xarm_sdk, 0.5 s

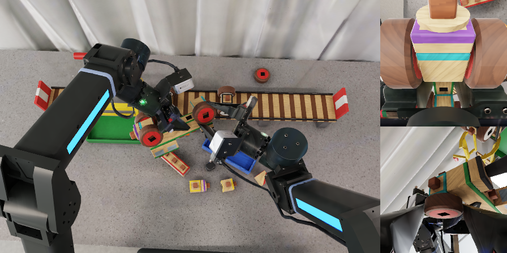R 380 -31 268, 59 80 -11, -63 38 -68, 51. L 374 23 229, -22 -67 -71, 79 31 -53, 31. Camera 150 3 845, 33 1 -94, -1 -100 -1
right.set_servo_cartesian([379.6, -31.4, 268.2, -99.0, 46.6, -43.0])
right.set_gripper_position(521)
left.set_servo_cartesian([373.8, 22.8, 228.9, -143.0, 27.2, 130.3])
left.set_gripper_position(318)

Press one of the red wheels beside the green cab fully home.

right.set_servo_cartesian([386.9, -38.1, 261.3, -102.2, 44.5, -48.7])
right.set_gripper_position(108)
left.set_servo_cartesian([357.4, 4.4, 247.4, -137.3, 29.9, 130.7])
left.set_gripper_position(0)
